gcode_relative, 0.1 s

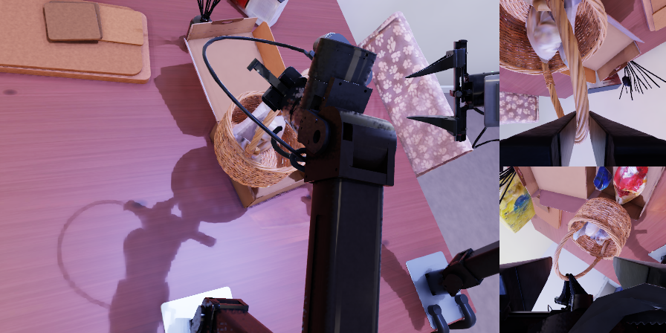R 317 -38 343, 24 75 -62, -82 -18 -54, 70. L 314 215 329, 70 -27 -66, 55 79 26, 13. Camera 14 501 743, 37 -40 -84, -19 -91 36

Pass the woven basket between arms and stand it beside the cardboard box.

T1 G91 G1 X-1.1 Y-2.5 Z0.2 A0.0 B0.0 C0.0 S70.0
T2 G91 G1 X-0.4 Y7.8 Z0.1 A0.2 B-0.1 C0.9 S0.0
